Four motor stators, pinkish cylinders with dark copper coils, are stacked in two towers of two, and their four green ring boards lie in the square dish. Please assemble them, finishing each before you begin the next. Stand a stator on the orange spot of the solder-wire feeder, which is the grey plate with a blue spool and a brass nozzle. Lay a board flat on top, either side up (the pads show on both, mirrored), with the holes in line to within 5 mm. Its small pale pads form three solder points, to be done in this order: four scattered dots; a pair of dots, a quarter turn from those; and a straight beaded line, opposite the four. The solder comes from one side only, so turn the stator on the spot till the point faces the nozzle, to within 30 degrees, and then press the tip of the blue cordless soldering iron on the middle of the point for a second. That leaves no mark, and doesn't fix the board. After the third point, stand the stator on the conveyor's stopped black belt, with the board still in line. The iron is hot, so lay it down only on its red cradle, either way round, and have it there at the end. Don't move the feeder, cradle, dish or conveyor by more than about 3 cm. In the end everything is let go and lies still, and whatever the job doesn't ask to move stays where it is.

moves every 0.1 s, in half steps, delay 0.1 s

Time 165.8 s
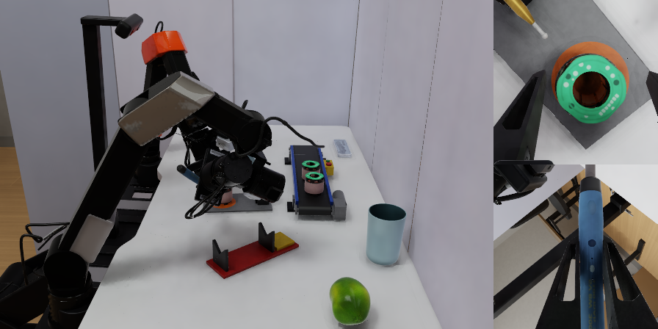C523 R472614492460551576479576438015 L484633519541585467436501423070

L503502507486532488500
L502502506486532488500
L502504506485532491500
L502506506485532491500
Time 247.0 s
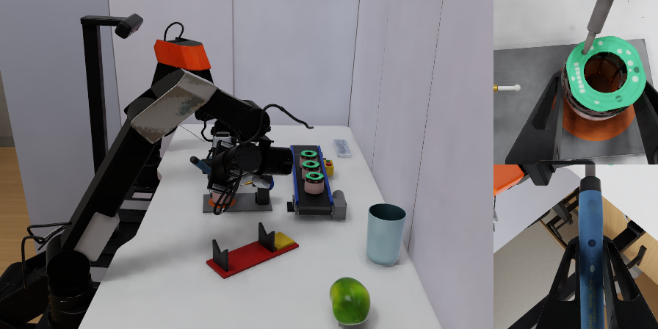C523 R478616509460551576480576438015 L483636519497559419400499504044

R505502507
L502496499
L504496498
hold
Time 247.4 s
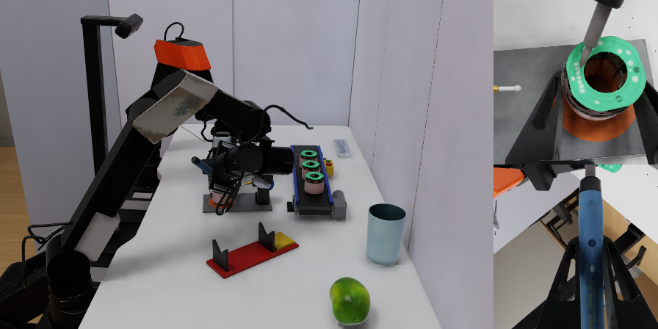C523 R478617510460551576481576438015 L483636519497559419400499504044

hold
hold
hold
hold
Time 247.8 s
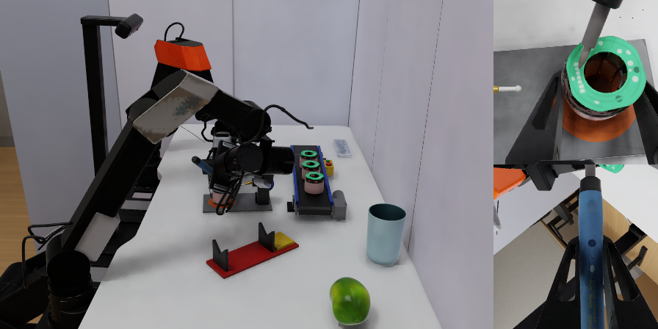C523 R478616510460551576480576439015 L483636519496558419400500504044

hold
R498506501
R496510502
R496514502
R496514500
R497510499
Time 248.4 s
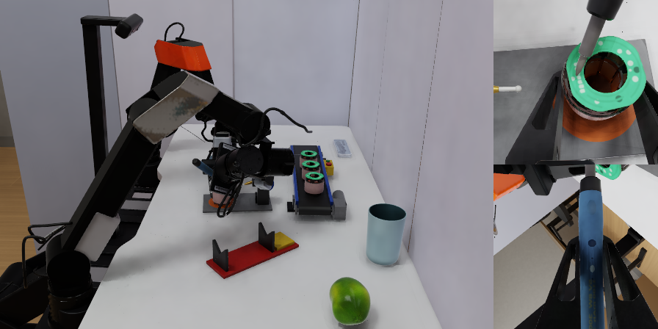C523 R479618510461551577481577439015 L483636519496558419400500504044

R497510499
R497508499
R497506499
R497506497
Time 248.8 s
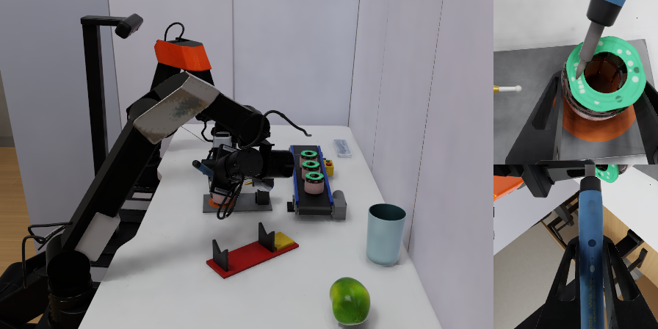C523 R478619511461550577481577440015 L483636519496558419400500504044

R497506497
R497504497
R497504497
R497504499
R497504499
R497504499
R499504498
hold
